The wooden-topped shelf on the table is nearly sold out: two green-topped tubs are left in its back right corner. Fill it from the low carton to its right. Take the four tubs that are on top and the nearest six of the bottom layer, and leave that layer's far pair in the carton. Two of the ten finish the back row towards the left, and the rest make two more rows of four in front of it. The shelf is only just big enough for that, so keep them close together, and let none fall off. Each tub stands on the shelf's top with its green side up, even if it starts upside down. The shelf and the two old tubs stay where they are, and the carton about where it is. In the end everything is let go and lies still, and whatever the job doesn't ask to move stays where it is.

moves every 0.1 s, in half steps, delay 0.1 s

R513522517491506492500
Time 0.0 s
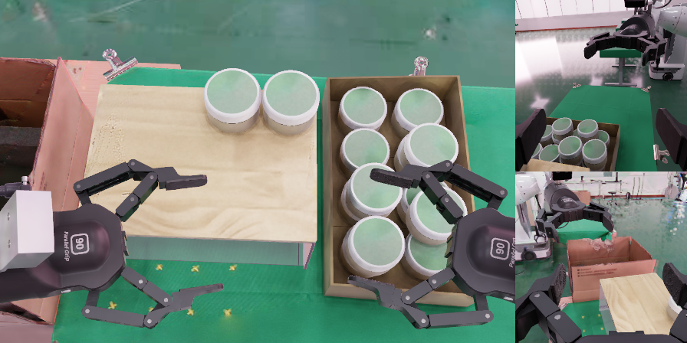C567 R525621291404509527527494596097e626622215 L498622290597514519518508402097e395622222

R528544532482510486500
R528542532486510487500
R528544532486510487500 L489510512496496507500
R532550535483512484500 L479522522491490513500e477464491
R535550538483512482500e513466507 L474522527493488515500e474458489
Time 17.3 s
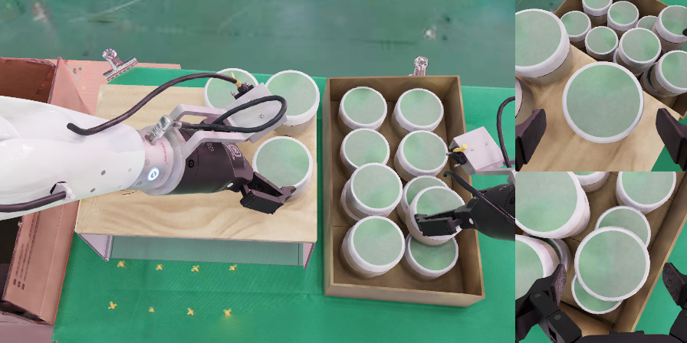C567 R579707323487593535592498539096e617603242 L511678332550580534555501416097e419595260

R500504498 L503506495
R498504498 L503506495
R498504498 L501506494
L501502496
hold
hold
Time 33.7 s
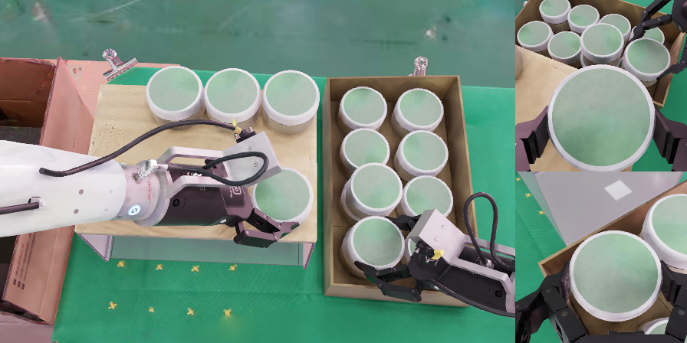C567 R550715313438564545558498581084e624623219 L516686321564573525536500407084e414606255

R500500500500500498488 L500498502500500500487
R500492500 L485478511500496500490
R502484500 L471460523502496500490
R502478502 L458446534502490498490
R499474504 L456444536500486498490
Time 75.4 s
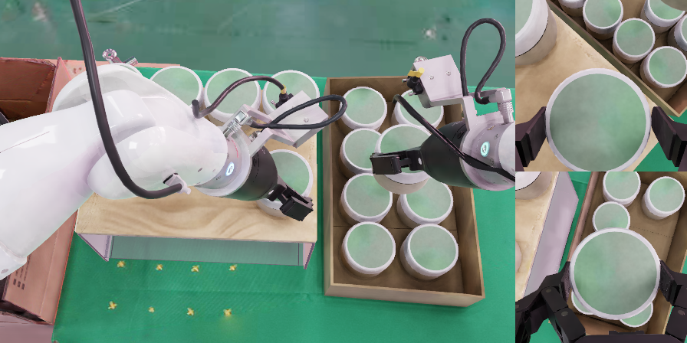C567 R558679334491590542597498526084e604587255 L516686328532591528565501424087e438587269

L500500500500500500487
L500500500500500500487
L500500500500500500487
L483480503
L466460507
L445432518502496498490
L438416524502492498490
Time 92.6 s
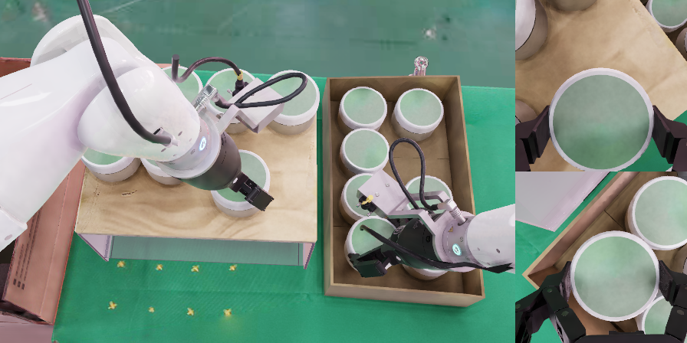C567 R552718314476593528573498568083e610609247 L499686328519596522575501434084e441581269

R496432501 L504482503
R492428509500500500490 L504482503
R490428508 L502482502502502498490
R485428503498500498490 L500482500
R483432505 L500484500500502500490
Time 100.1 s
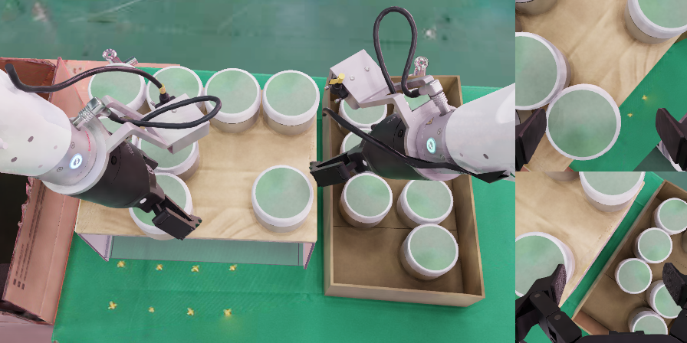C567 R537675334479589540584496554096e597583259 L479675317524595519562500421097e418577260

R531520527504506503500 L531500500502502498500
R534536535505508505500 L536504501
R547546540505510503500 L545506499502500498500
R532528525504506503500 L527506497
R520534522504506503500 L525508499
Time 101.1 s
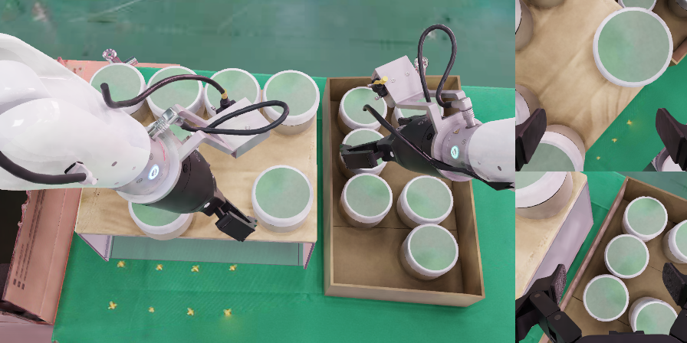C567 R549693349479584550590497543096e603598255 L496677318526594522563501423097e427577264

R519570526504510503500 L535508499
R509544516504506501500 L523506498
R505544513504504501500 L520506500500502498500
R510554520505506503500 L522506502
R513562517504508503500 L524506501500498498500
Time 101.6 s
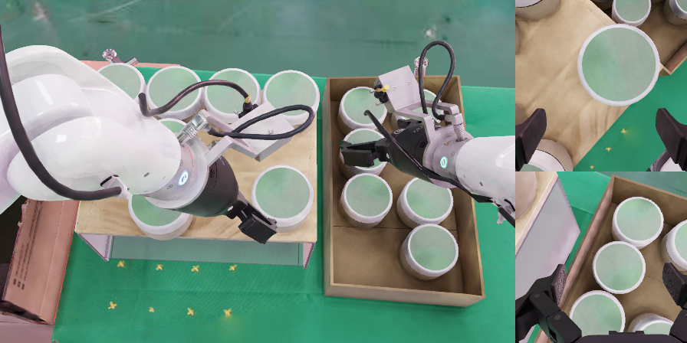C567 R552706354481581555593497537096e601607254 L503678318526594523564501423097e430577265

R506536511 L516504501
R500528508504502501500 L512504500
R502530509504504503500 L512504500
R505536503 L514504501
R505526505502502500500 L510504500
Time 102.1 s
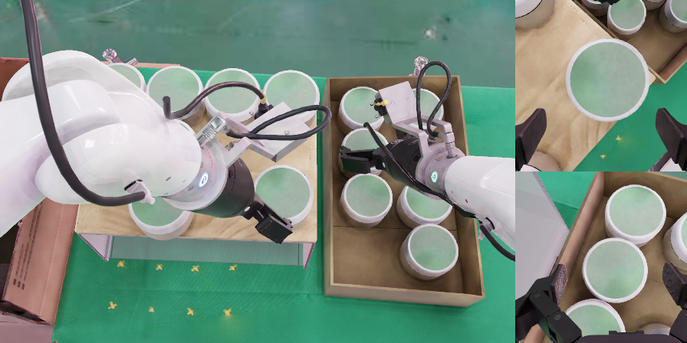C567 R554717357482580557594498534096e599614253 L507679318527594523565500424097e433577267

R499516504 L508502502
R500514502 L505502503502500500500
R502514502 L506502501
R500516498 L506504499
R498516500e495518495 L506504499
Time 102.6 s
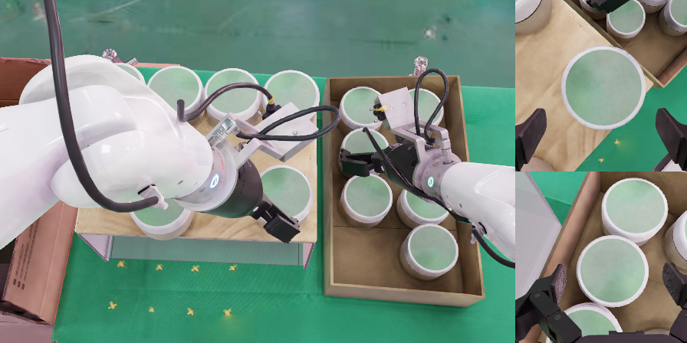C567 R555721358482579558594497533096e597617252 L510679318527593524565501424097e435578267

R500516500 L506502499
R500510498
R502504498
hold
hold
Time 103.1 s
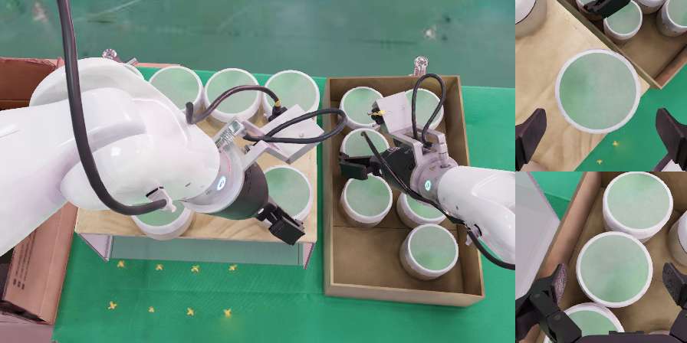C567 R554723358482579558594497533096e596620252 L511680318527593524564501424097e436578268

hold
R501512504 L507512507
R501522504 L512520511
R498524502 L515524507
R495516503 L513518507
R497512504 L511514504
R498510502 L509512504
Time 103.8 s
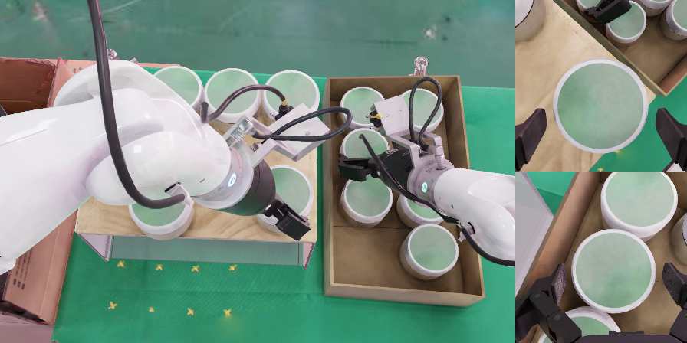C567 R555728359482579558594497533096e593622252 L513683321527593524565501424097e439580269

R498512502 L507512504
R497512504 L507512504
R497512504 L509512504
R498508502 L507510504
R498504500 L504506501
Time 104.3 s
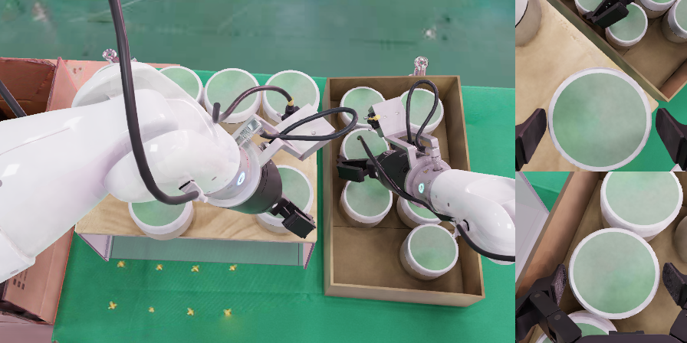C567 R554730360482579558594497533096e591623253 L515686322527593524565501424097e441582269

hold
hold
hold
R500500500500502500474 L500500498500500500474
R500500500500502500474 L500500498500498500474
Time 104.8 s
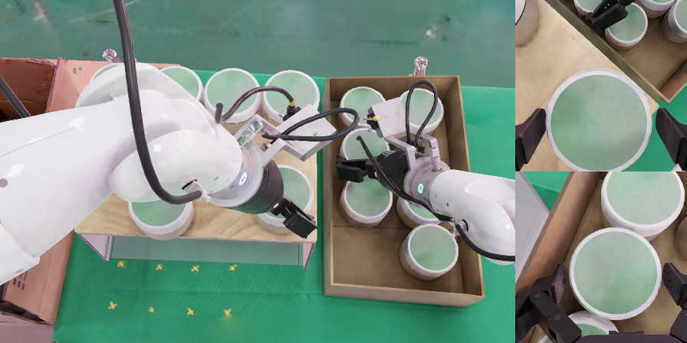C567 R554731360482579558595498532093e590624253 L515687322527593524565501424093e442582269

R498500500500500500482 L500500498500500500481
R500500498500500500489 L500500498500500500488
R500500498500500500489 L500500500500500500488
R500500500500500500489 L500500500500500500488
R502474500 L492492498
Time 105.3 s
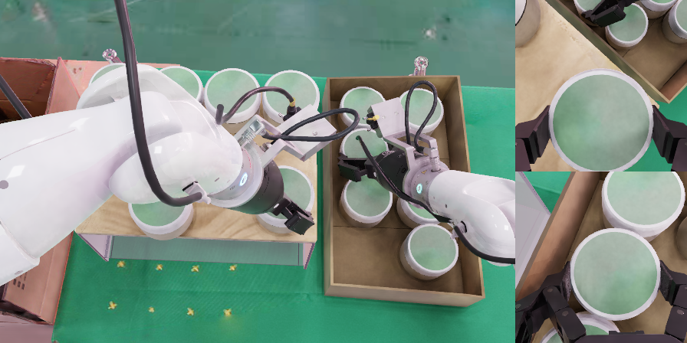C567 R554731360482579558595498532082e591623253 L515687322527593524565501424083e442582269

R502446500 L484482499
R505422507 L481476502
R505418505502496498490 L484472507
R504426501 L487474503
R501428494500492498490 L485472503500498498490
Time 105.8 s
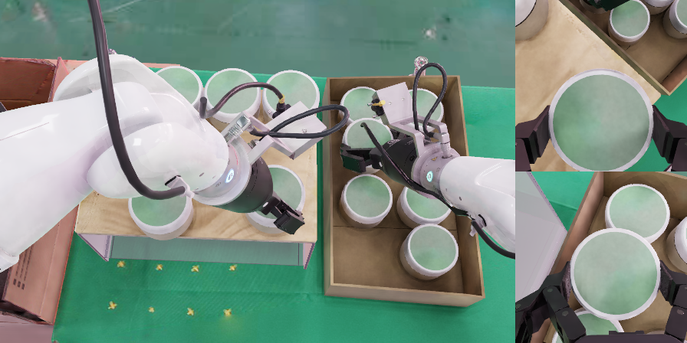C567 R553717358481580558594498533082e597616253 L512683321526594523565501424083e439580269

R497426487498486498490 L483470505
R497426483498486500490 L482470507
R497448493500492502490 L489478504
R493452484500492502490 L489476504502498498490
R488444467498488500490 L483472503
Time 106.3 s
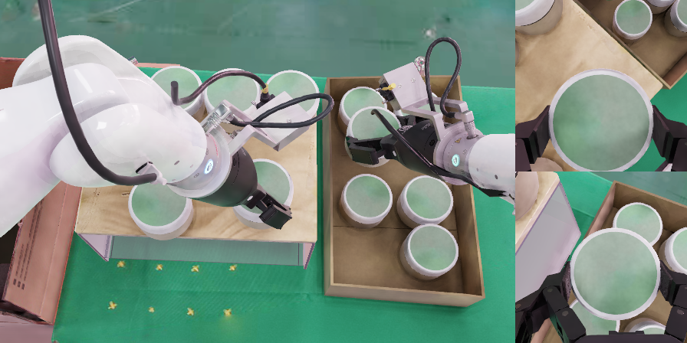C567 R552702354476581554590498543082e604606253 L507678321526594523566501424083e435577267

R486430467498486500490 L478468506502496498490
R491452482500490500490 L487476505
R491458476500492500490 L489478504
R488456461498488500490 L485476503
R485450464500488500490 L481476504
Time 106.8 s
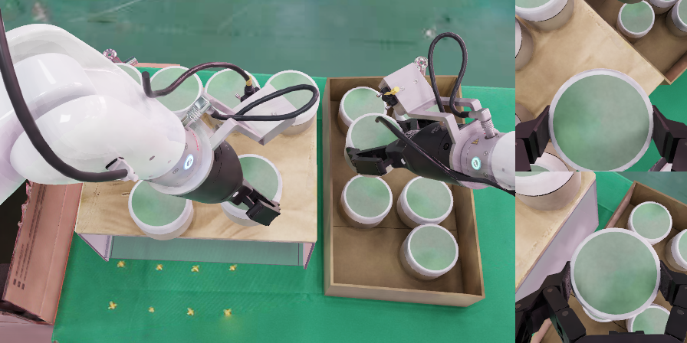C567 R550691345472582549585498553082e608600251 L503674321526593524567501426083e432575266

R489460473500492500490 L487480505
R490466478500492500490 L489482504
R493470482500494500490 L491484504500498500490
R495472487500496500490 L491486504
R494476491e505500497 L495488505
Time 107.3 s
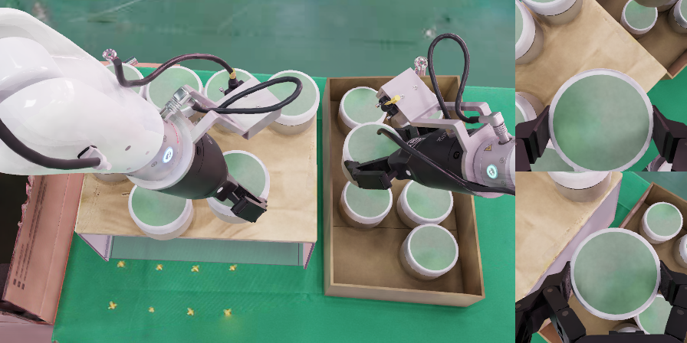C567 R547684337469583545580498559082e612595249 L499671321526594524567501426083e430573264

R495480493502496500490e505504497 L497488504
R497484493 L497488505
R498486491 L497490505
R495484493500498500490 L497490505
R496482497502496500490 L495490505
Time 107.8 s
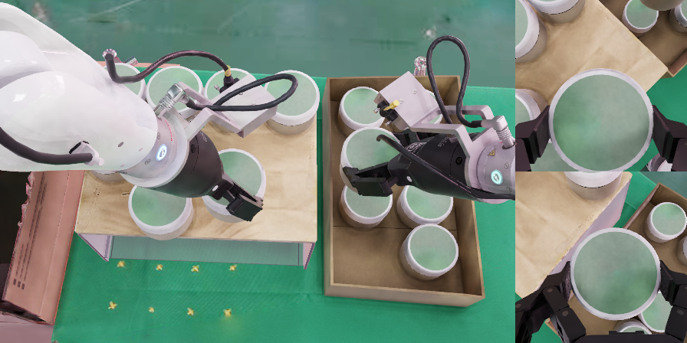C567 R546681334468584544579498562082e612595248 L498670321525594524567501426083e429572264

R498486500 L499490504
R499490504 L501492504
R499490506 L503492505
R499490506 L503492505
R499490506 L503494505
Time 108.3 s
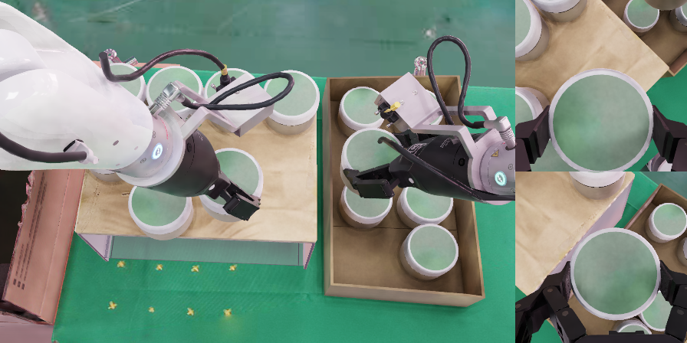C567 R546680333467584544578498563082e613594248 L497669321525594524567501426083e428572264

R499490506 L501496504
R499494504 L500496502
hold
hold
hold
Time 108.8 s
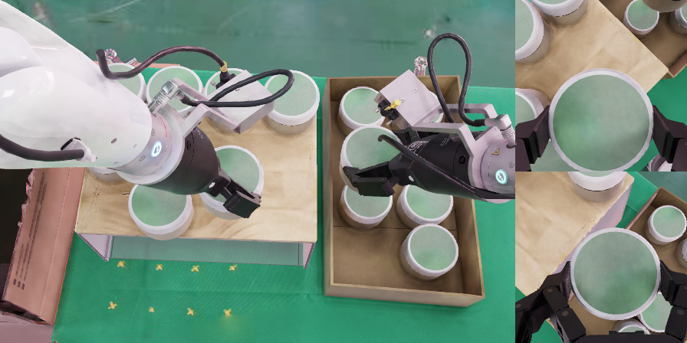C567 R545679334467583544578498563082e613594248 L497668321526593525567501426083e428572263

hold
R477500502500498500490 L472490498500498500490
R453500503500496502490 L443482499
R457500501 L449484502500496500490
R459502502502496500490 L449488500
R451504502502496500490 L440488496500496500490
R439504500502494500490 L427490495
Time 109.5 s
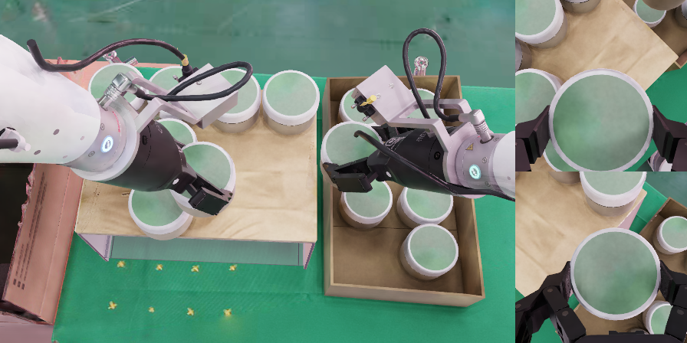C567 R537678335465582545577498564082e609594251 L486665321526593525569501427083e421571260

R441506498502494500490 L429492496500496500490
R441508498502494500490 L428494494
R441506500500494502490 L428496494500496500490
R441506500500492502490 L428498494500494500490
R441506500502494500490 L427500495
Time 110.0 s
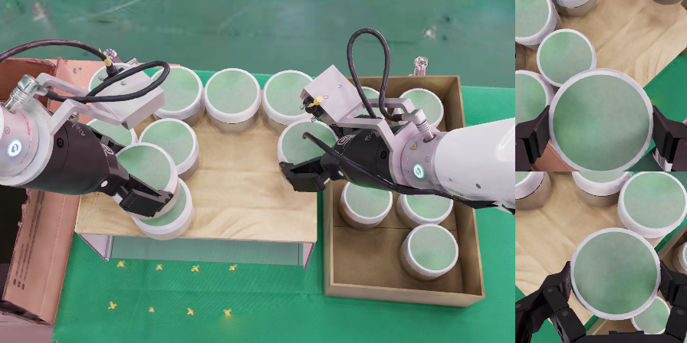C567 R522678336462581544574498568082e601595256 L468663320525593526571501429083e410572253

R441506498502494500490 L430504494500494500490
R441508500502494500490 L432516494498494500490
R442510503500494500490 L432526494498496500490
R447510501 L436532491498494500490e471508472
R449514502502496502490 L462548494e478514479
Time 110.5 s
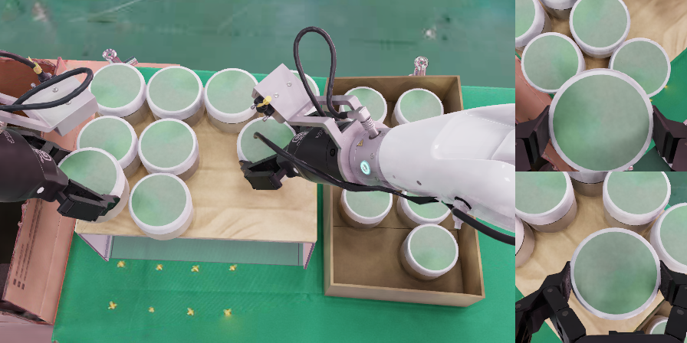C567 R507679337459580543571498571082e592596261 L451666319524593527573501431083e402575246

R454516505e469518510 L485556501500496500490
R465516503500496500490 L498556500
R471514504 L498550500
R474514505 L502540502498498500490
R479514502 L504532503
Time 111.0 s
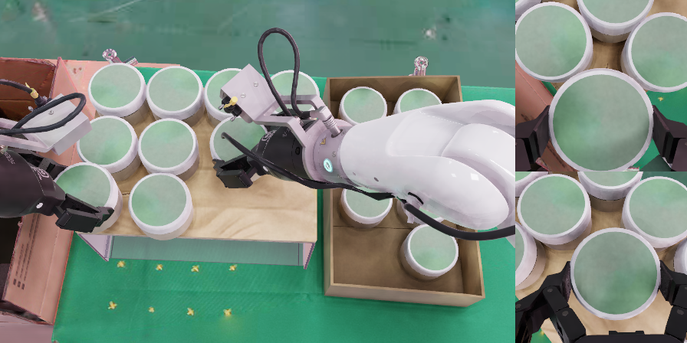C567 R498682339457579543569498572082e586599263 L448678319523593527574501433083e399579244

R485514501 L502526500
R490512500 L502520500
R492512500 L502518500
R492514500 L504518501
R492514500 L504518503
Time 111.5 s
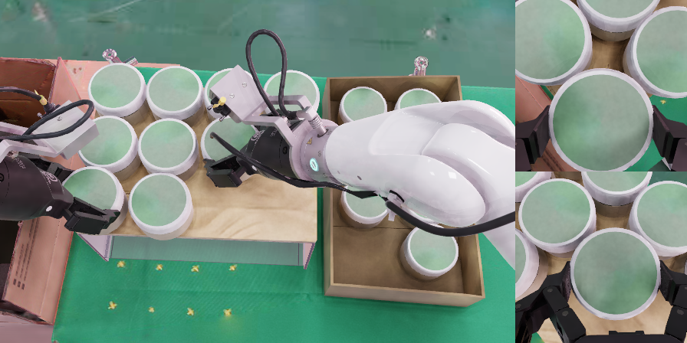C567 R495684340457579543569498572082e582600264 L449683320524593527575500434083e400581245

R492514500 L504518503
R494512501 L504516503
R496508499 L502510498
R497506495 L500506498
R499506496 L498504500
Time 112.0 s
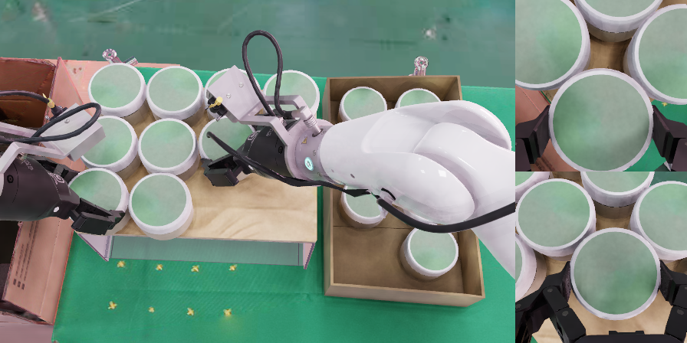C567 R494685341457579543569498572082e581601264 L450685321524593527575500434083e400583246

R499506496 L498504498
R498504498 L500504498
hold
hold
hold
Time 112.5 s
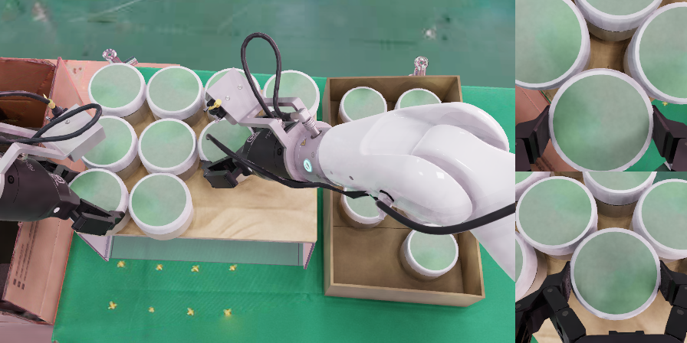C567 R494686341457580543569498573082e581601264 L450686321523593527575500433083e401583246

hold
R500500500500500500516 L500500500500498500514
R500500500500500500516 L500500500500498500514
R500500500500500500512 L500498498502500500512
hold
R505482495 L494494499
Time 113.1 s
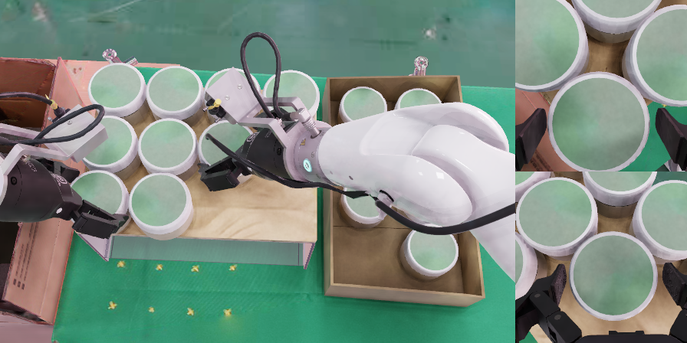C567 R494686341457579543569498573096e581600264 L450685321523593528575501434096e400583246

R510464492 L494490499
R536460493500502500500 L495486497
R561468490498506498500 L497482495
R552484494496506497500 L498486498
R547502497496504497500 L498488498
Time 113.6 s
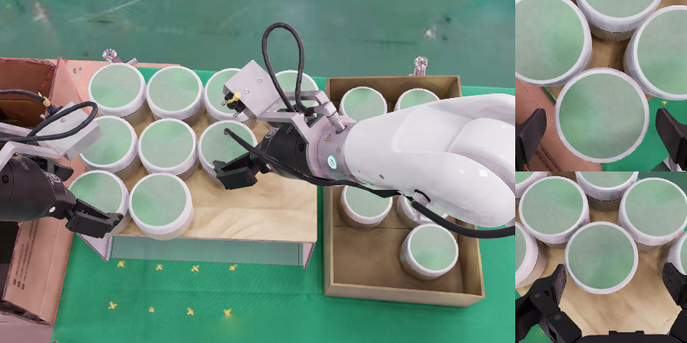C567 R501679339459580543570498571096e587597263 L449683320523593528575501434097e400581245

R560520494496506499500 L499486496
R575526495496508497500 L497482495
R571530494496508497500 L497482495
R568530495496508497500 L495482495500502498500
R570536496495508497500 L495480497
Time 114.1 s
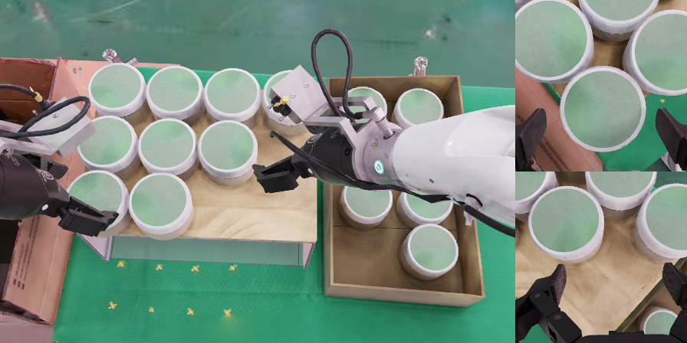C567 R516683338462582543574498567096e596598259 L448679320523593528575501434097e399580244

R570534496495508497500 L488480498
R570534496496510497500 L486480497502500498500
R570534496496508497500 L484482497503502496500
R569536494495508497500 L482484496
R568536495495510497500 L480484496503500496500
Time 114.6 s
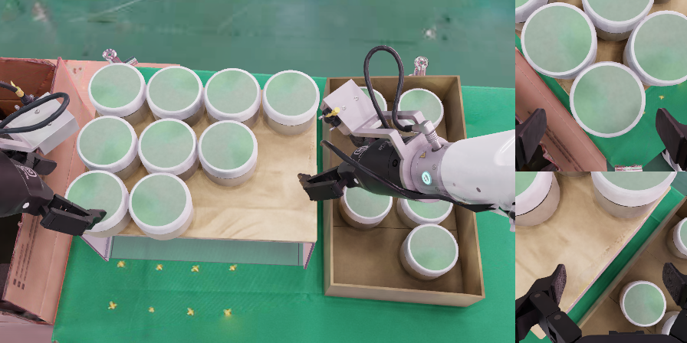C567 R533691337467584543578498563096e603601254 L445675319525593528573501432097e397579241

R567538493496508497500 L480482498
R560546494496508497500 L476486497503500496500
R558554495495508497500 L478488500503502496500
R552556494495508497500 L478492498
R542562494496508497500 L478492498503500496500
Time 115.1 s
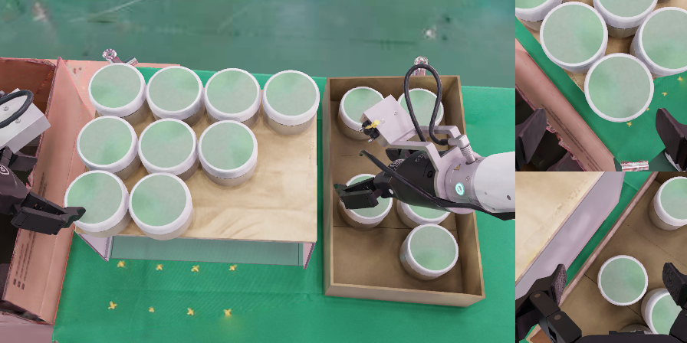C567 R548701336472586542582498557096e607604251 L440671319528591530572501430097e395579238

R529564496496508497500 L480492498
R523558497496506497500 L478494498502500498500
R511532498 L490498498
R505528497498502498500 L490498498
R504530499 L490498498500500498500
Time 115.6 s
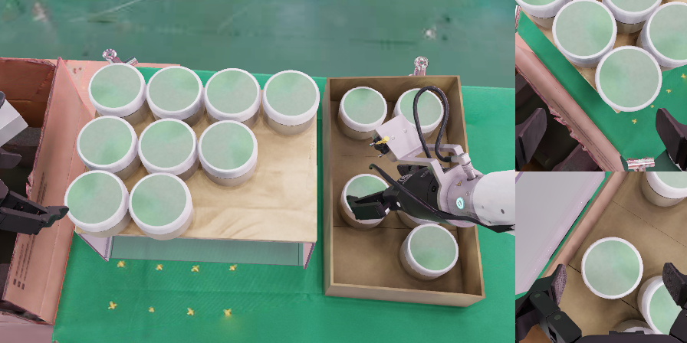C567 R554713336476588542585498553096e607610249 L436670319529590532571501429097e393579236

R503534496498502500500 L488498498
R505528497498504500500 L488500498
R500520498 L493502496500500498500
R500518498 L493500496
R502516498 L490500498
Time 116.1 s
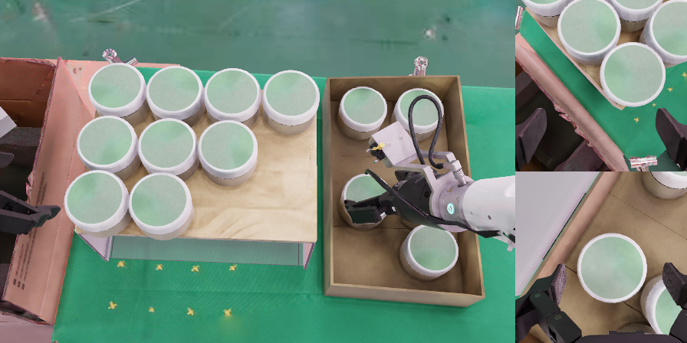C567 R554719336477588541586498551096e605613249 L433669319531590532570501429097e393580235

R503518496 L490500498500500498500
R501518496 L492500498
R501516496 L493500496
R502510498 L496500497
R502504498
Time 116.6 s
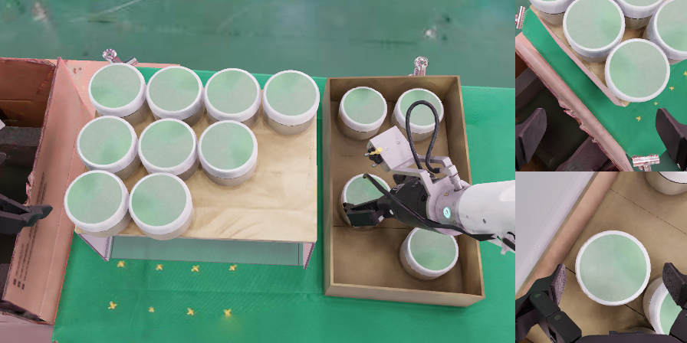C567 R554723336477588541586498551096e604614249 L431669319532589532570501429097e392580234

R500502498
R501504496
R501504496
hold
hold
hold
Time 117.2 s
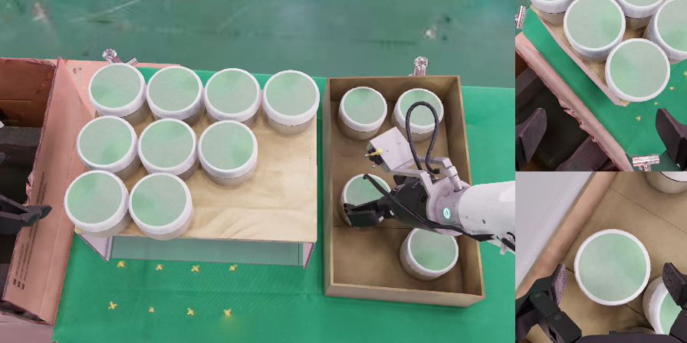C567 R554723335477588541586498551096e604615249 L431669319532589532570501429097e392580234

R498512502
R498522502
R496524501
R496518501
R496512501
R497512504
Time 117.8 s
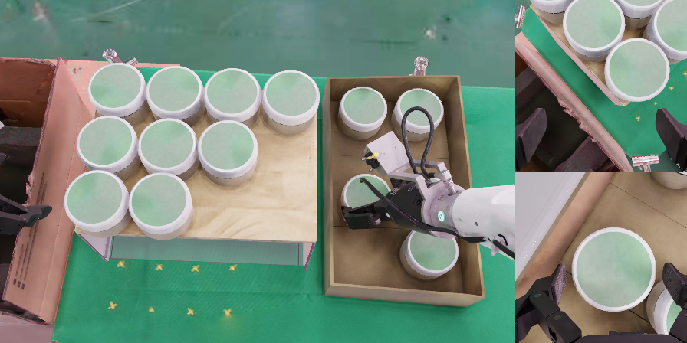C567 R554728336478588541586498551096e602617249 L431669319532589532570501429097e392580234

R497514504
R495514503
R495510503
R495504503
hold
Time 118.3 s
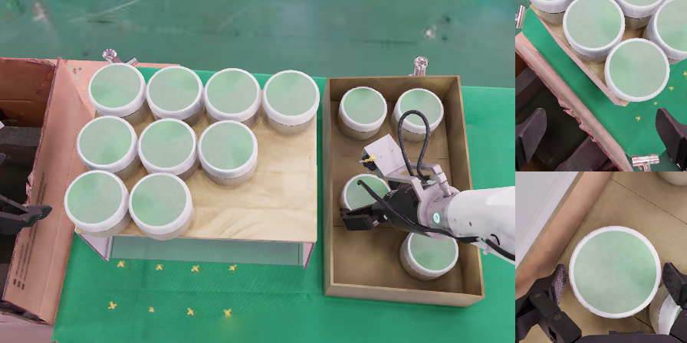C567 R553731336478588541586498551096e601619250 L431669319532589532570501429097e392580234

hold
hold
hold
R500498502500500500474
R500498502500500500474
R500498500500500500482
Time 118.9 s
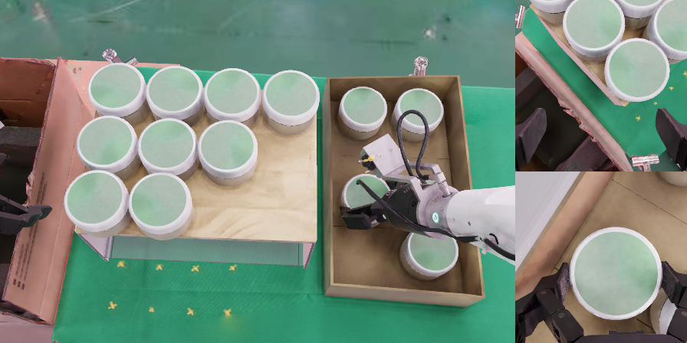C567 R553731336478588541586498551087e600618250 L431669319532589532570501429097e392580234

R498500500500500500488
R500500500500500500488
R500498500500500500488
R500476500
R500454500
R501428506
R499416504
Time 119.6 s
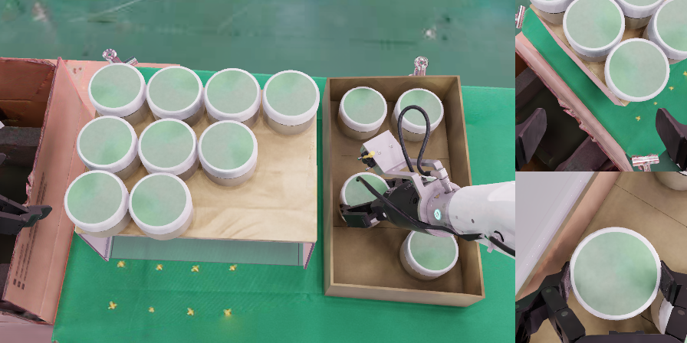C567 R552725336477589540586499551084e602615250 L431669319532589532570501429097e392580234

R494406501500498498490
R490402498500496498490
R486400497502494500490
R486400499
R488400500500496500490
